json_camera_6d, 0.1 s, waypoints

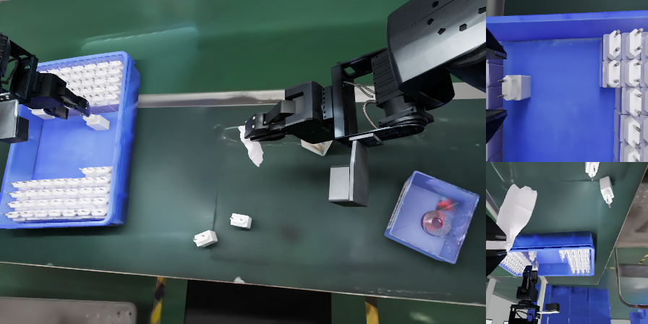R 20 -50 480, -75 14 64, -66 -25 -71, 9. L -400 -121 735, 19 27 94, -98 7 18, 53. Camera 715, -19 -28 -94
{"right": {"position": [0.020, -0.050, 0.480], "rotation": [-0.056, 0.959, -0.279, -0.656, -0.246, -0.714], "gripper": 0.009}, "left": {"position": [-0.400, -0.121, 0.735], "rotation": [0.017, 0.960, -0.279, -0.982, 0.069, 0.178], "gripper": 0.053}}

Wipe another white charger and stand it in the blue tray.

{"right": {"position": [0.020, -0.050, 0.480], "rotation": [-0.052, 0.959, -0.280, -0.657, -0.244, -0.713], "gripper": 0.000}, "left": {"position": [-0.370, -0.108, 0.706], "rotation": [0.010, 0.961, -0.276, -0.981, 0.063, 0.182], "gripper": 0.054}}
